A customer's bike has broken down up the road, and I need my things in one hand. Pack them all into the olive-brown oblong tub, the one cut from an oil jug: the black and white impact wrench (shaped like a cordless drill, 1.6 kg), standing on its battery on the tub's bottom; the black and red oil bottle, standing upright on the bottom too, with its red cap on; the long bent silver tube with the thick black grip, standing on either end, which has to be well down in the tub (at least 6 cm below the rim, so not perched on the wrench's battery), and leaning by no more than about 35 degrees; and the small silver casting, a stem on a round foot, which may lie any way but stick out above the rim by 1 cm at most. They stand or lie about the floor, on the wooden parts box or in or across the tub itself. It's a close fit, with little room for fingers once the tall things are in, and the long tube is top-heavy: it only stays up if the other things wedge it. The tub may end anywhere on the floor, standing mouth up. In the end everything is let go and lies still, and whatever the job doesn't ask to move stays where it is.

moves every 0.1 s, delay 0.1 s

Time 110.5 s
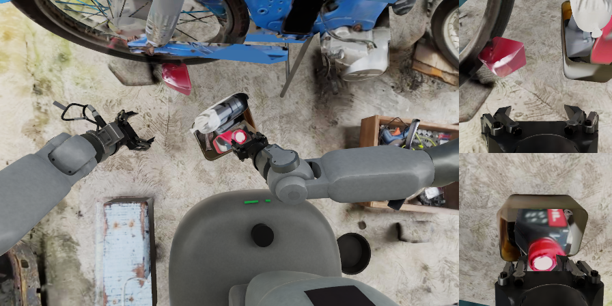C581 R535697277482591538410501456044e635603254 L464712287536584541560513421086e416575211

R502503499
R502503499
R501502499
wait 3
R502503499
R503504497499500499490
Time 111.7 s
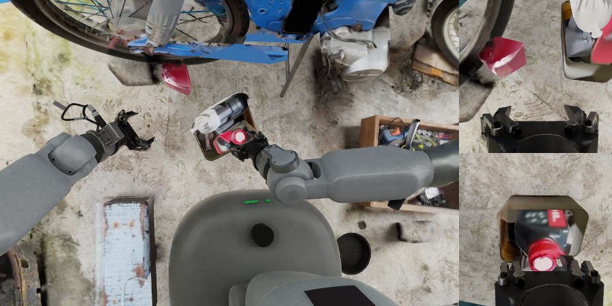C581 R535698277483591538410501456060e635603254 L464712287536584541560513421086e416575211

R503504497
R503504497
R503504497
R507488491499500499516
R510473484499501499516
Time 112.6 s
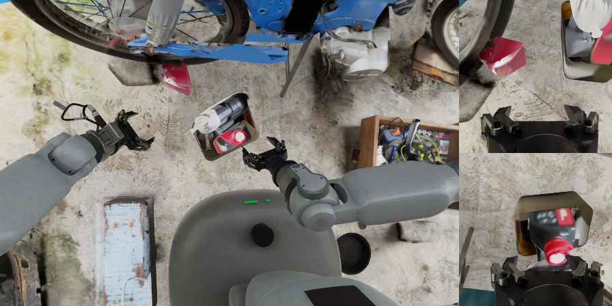C581 R546688272483587546406499467079e645601250 L464712287536584541560513421086e416575211

R571523478505515505500e554511451
R571525478504515503500e549509449
R571525480503516501500
R569524481503517499500
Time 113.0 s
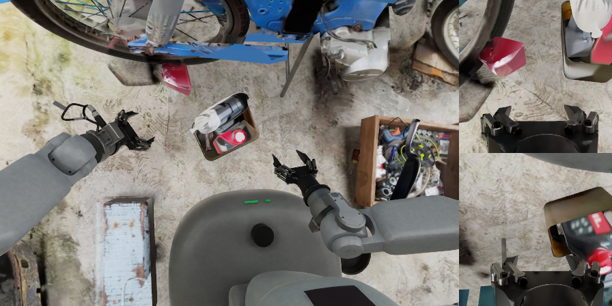C581 R574694263487578561401492490079e666606229 L464712287536584541560513421086e416575211

R569524482502517497500
R569525482501516495500e524507456
R569522483500516493500e522507454
R571519484500518492500
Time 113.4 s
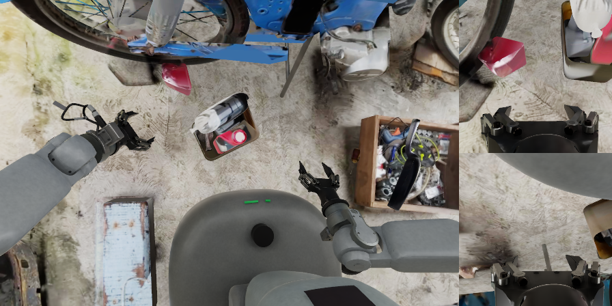C581 R599703255504576565401495513079e675608214 L464712287536584541560513421086e416575211

R568515487501516491500
R568516484499514490500e514497466
R569513483498512490500e517493461
R572510485498512491500
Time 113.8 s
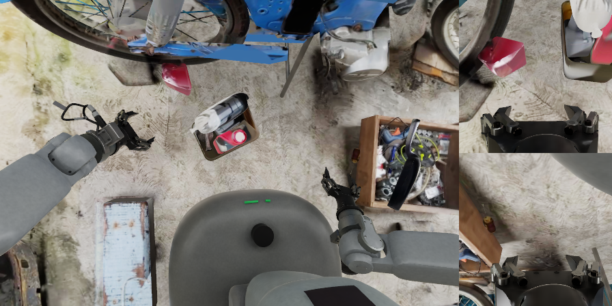C581 R625709248527574561406507534079e681607202 L464712287536584541560513421086e416575211

R571506487498509491500
R571505484498507491500
R572504482497506491500e514476472
R572503481496504491500e513474471
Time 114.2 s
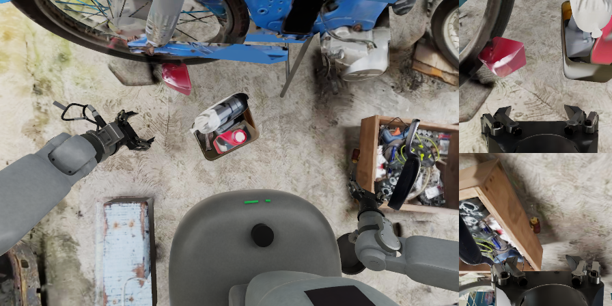C581 R652712242542572555412517544079e686599193 L464712287536584541560513421086e416575211

R574498487498503491500
R573498488498502491500
R569500485497501492500
R564501487497501494500
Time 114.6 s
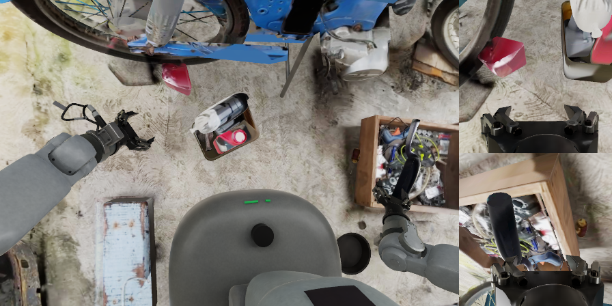C581 R675712237550569552415527546079e690590185 L464712287536584541560513421086e416575211

R550508496497501495500
R536514505498500497500
R517510506e500505495
R508503501e500503494
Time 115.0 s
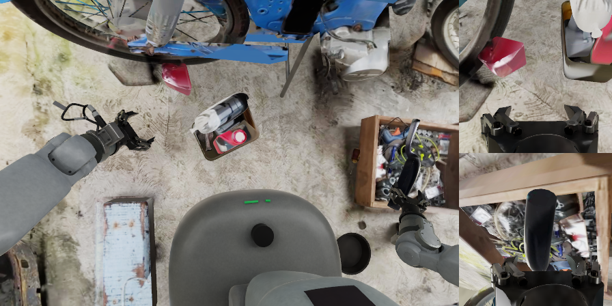C581 R695715236554568549417533545079e691585183 L464712287536584541560513421086e416575211

R502500499
hold
R501501497
R501502497
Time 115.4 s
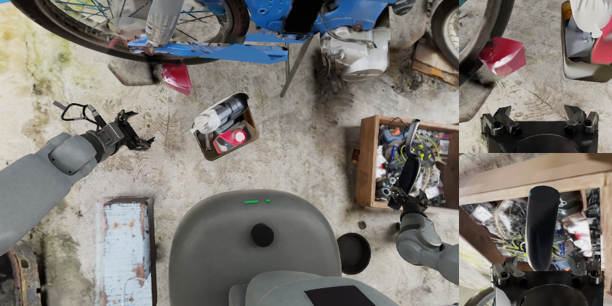C581 R695715236554568549417533546079e690586182 L464712287536584541560513421086e416575211

R501501497
R501501497
R501501496
R501501496
R501501496
R502501496
R502502496
R501501497
R501501497
R507509502
R513517508
R516519512
R516518514
R513515511
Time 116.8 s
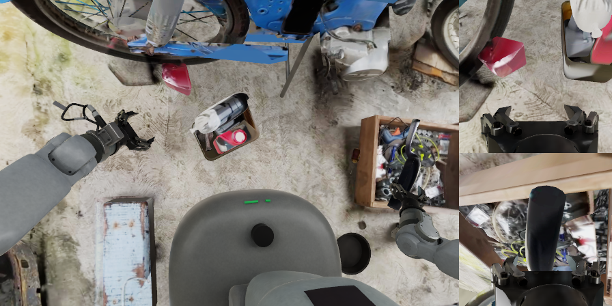C581 R700722239554569549417533545079e690589183 L464712287536584541560513421086e416575211

R510511509
R505506505500501499460
R503502502500501499460e499504496
R500501500499500500460e500502495
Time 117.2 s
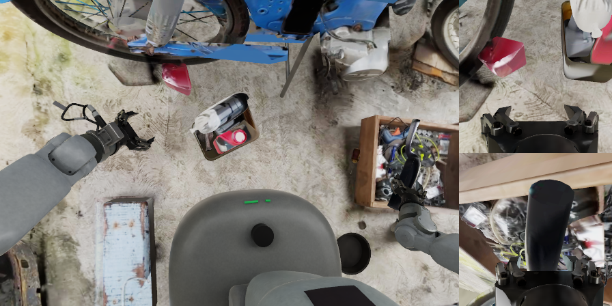C581 R703725242555568549418533546061e689593184 L464712287536584541560513421086e416575211

R500501499499500500460
R500501499500500500460
R500501499500500500460
hold
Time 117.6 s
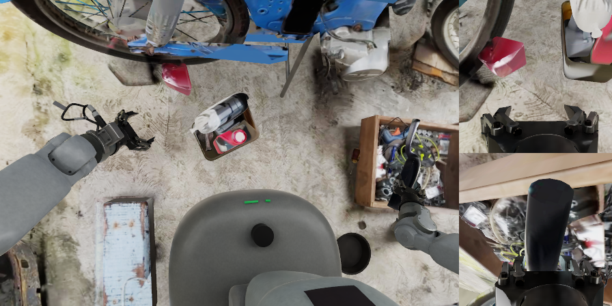C581 R703725243555568549418534546054e689593183 L464712287536584541560513421086e416575211

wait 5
R500492499
R500483499499500501490
R488479505499507505490
R478480512500513508490
R455479524503514510490
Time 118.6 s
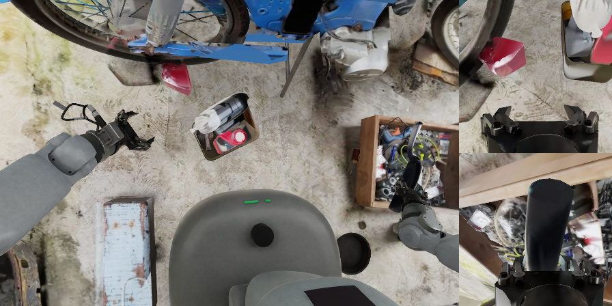C581 R700721241555572543420531551054e690590183 L464712287536584541560513421086e416575211

R444479526504516509490
R435480528505515510490
R431481528504514511490e491529504
R434479525503513512490e491529504
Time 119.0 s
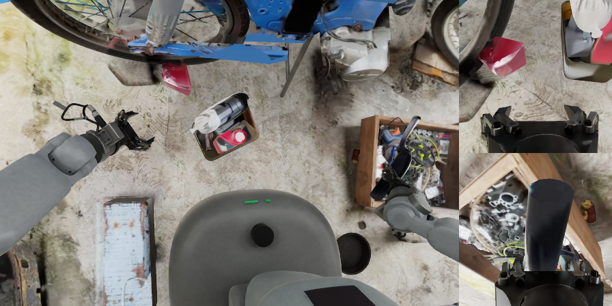C581 R679714250555577532431520570054e688594186 L464712287536584541560513421086e416575211

R433479526503512515490
R435476525501511517490
R436474524500511519490
R437472524499509521490
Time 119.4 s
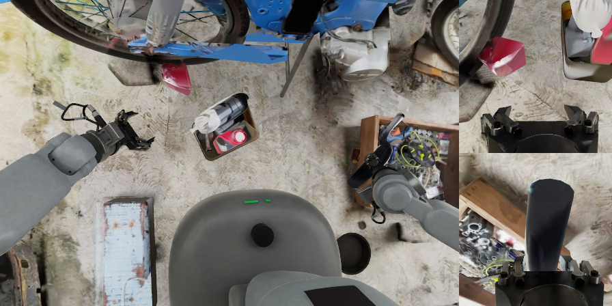C581 R654707257542588523443506582054e685604189 L464712287536584541560513421086e416575211

R438471523497508523490
R442470521496508524490
R445469521497508524490
R445469520496507524490
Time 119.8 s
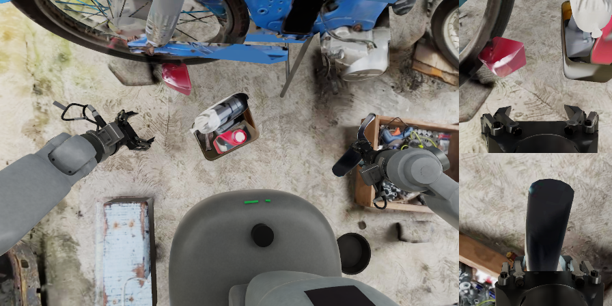C581 R629698264512599512455494589054e683607194 L464712287536584541560513421086e416575211

R446469520494507525490
R445468521493508526490
R444467521492509525490
R443467520491509524490e487511521
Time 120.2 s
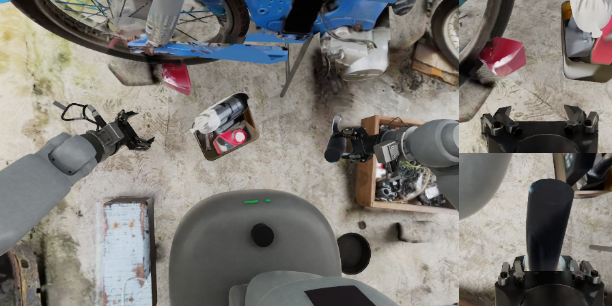C581 R606687269475597502469490594054e679611198 L464712287536584541560513421086e416575211

R441467518490509524490e486509523
R444470517489509521490
R443471516488509520490
R440469517487509519490
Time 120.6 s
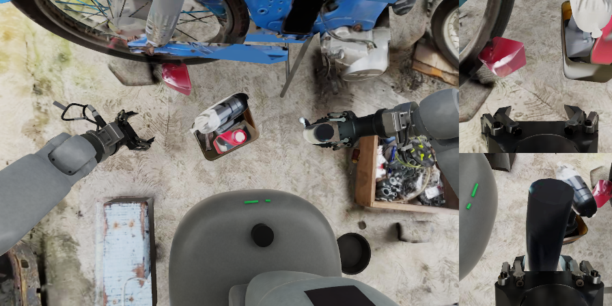C581 R582675276444583493484497599054e673617206 L464712287536584541560513421086e416575211

R440470517487509518490e476512527
R444475515488508516490e480506524
R454483512489507512490
R468497507492504508490
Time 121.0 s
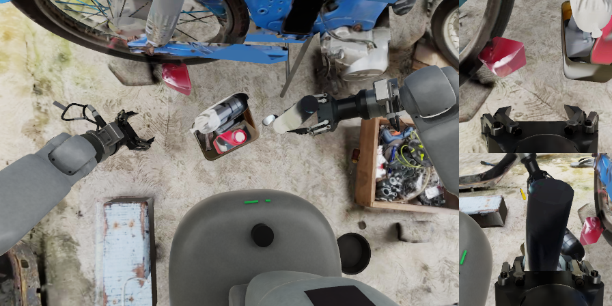C581 R560665283425565489497513599054e664624216 L464712287536584541560513421086e416575211

R478505505496502506490
R491505503498501503490e499498504
R496499499e504494504
R501496501
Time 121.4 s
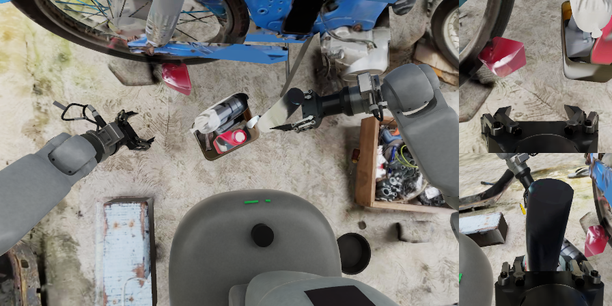C581 R552667284420558488499519598054e659627218 L464712287536584541560513421086e416575211

R500497501
R500496501
R500496501
R500495501
R500495501
R500495501
R499496500
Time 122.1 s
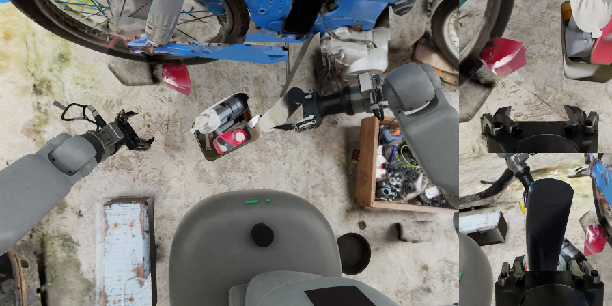C581 R553667284420559488499519598054e659626219 L464712287536584541560513421086e416575211

R499498500
hold
hold
R501504501
R502509502
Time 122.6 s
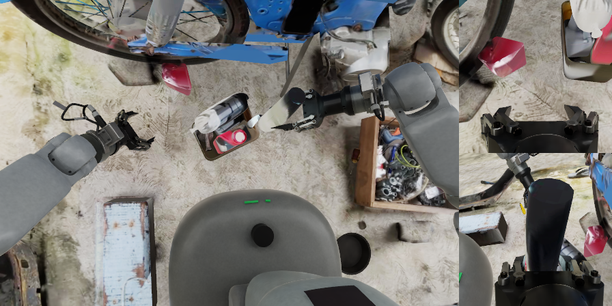C581 R552667284420559488499519598054e660626219 L464712287536584541560513421086e416575211

R502515501
R500519499e502498500
R499519499e503496501
R502518499
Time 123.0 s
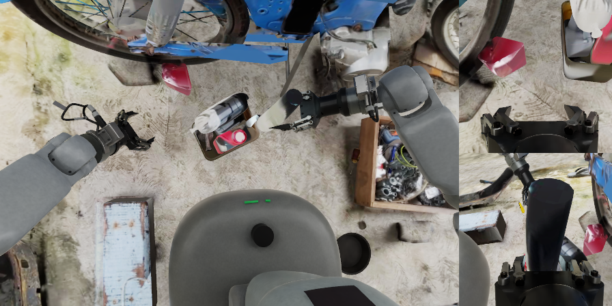C581 R552672285419558488498518598054e660626218 L464712287536584541560513421086e416575211

R502516500
R501515499
R499516499
R499517499
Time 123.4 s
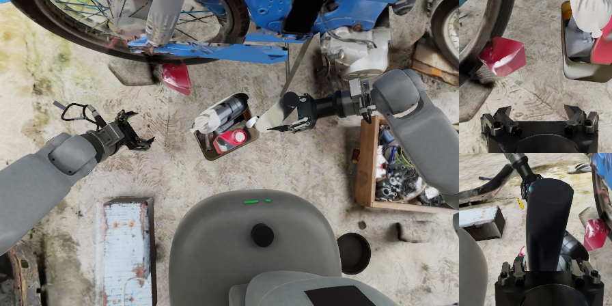C581 R553678285420558488498518598054e659626218 L464712287536584541560513421086e416575211

R499520499
R499522498
R498524498
R498524498
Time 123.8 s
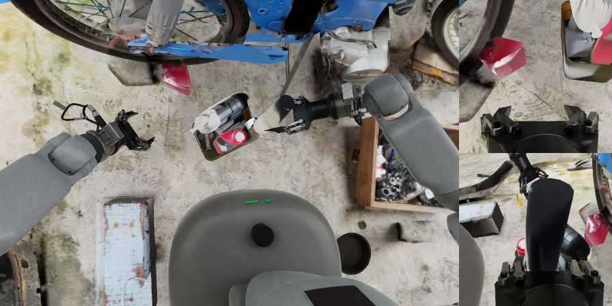C581 R553685285420558488498518598054e658628218 L464712287536584541560513421086e416575211

R499521498
R499517498
R500513497500500501490
R502510495501500502490
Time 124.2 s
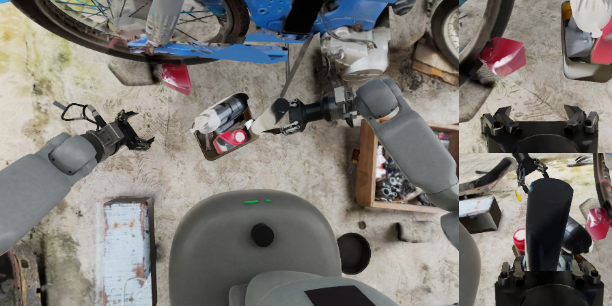C581 R553692285420558488498518598054e656630218 L464712287536584541560513421086e416575211

R502507495
R501505496
R500504497
R500504497
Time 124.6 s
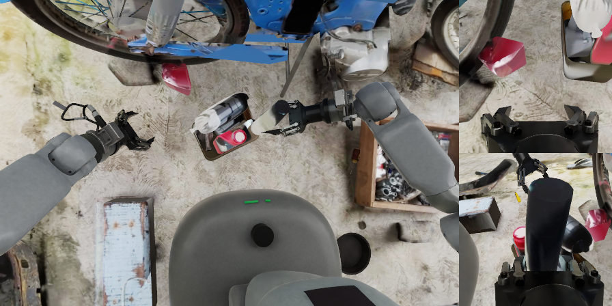C581 R553693285419557489498516599054e656630216 L464712287536584541560513421086e416575211

R500503497
R500503497
R500503497
R500503497
R500503497
R500503497
R500503497
R500502498
R500501498
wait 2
R500500499499500500517
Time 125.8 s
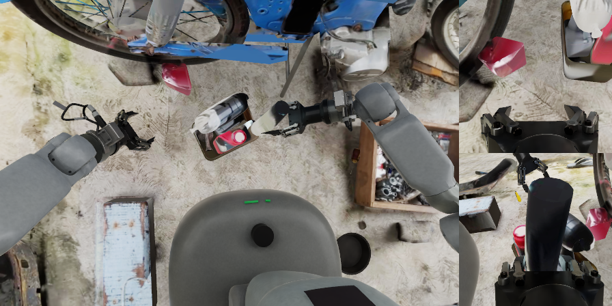C581 R553694284419557489498517599054e656631216 L464712287536584541560513421086e416575211

R500500499499500500517
R500500500500500500515
R501500503501501500505
R501500504
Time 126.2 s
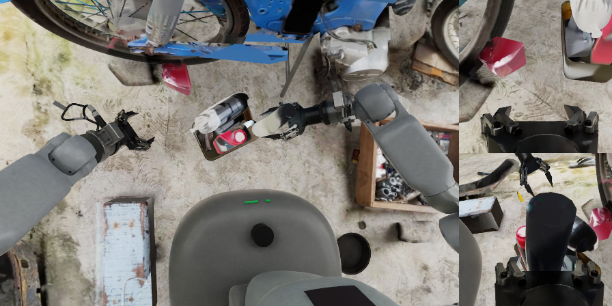C581 R553694283419557488498518598069e656631216 L464712287536584541560513421086e416575211

R501499504
R502498505
R515488507
R528478509
R543475514
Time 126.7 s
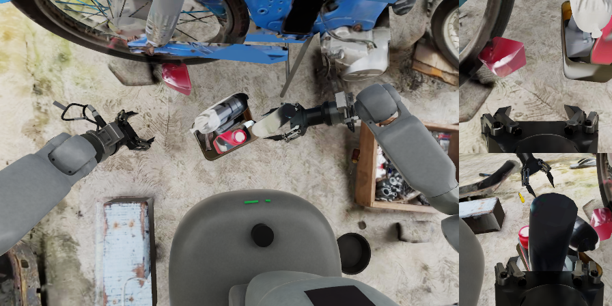C581 R555692282418556487497519598070e658630215 L464712287536584541560513421086e416575211

R549475516
R545482515
R538488514
R522495510
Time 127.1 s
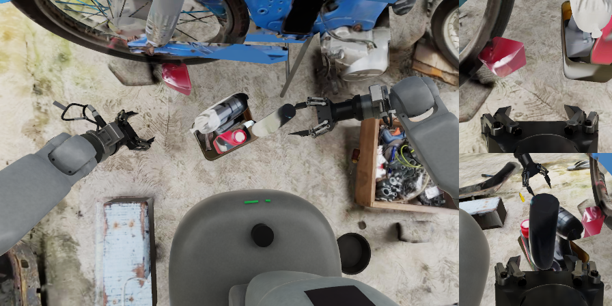C581 R572684285418556487497518598070e665623213 L464712287536584541560513421086e416575211

R510497509e504493503
R503498505e502495504
R504499505
R503499505
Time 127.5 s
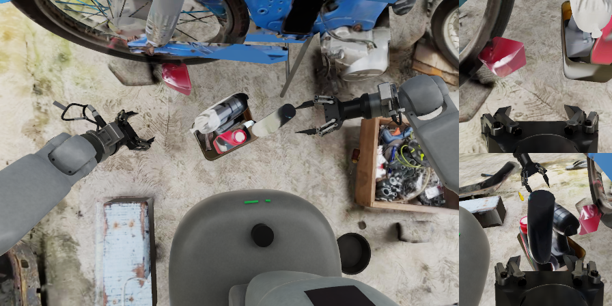C581 R575683286418557488498518598070e667621213 L464712287536584541560513421086e416575211

R502498505
R502498505
R503498505
R503498505
R502498505
R502498505
R502498505
R502498505
R502498505
R502498504
R502499503
R501499502
